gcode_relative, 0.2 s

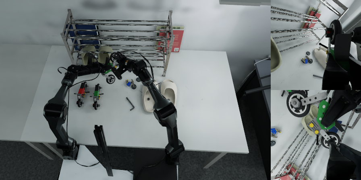R 443 38 342, 62 58 -52, 24 49 84, 15. L 435 94 289, 47 -81 -35, -63 -58 52, 23. Camera -349 -123 1351, 51 4 -86, 6 -100 -1

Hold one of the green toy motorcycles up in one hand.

T1 G91 G1 X2.7 Y-1.0 Z-1.2 A0.0 B0.0 C0.0 S0.0
T2 G91 G1 X0.0 Y0.0 Z0.0 A0.0 B0.0 C0.0 S0.0
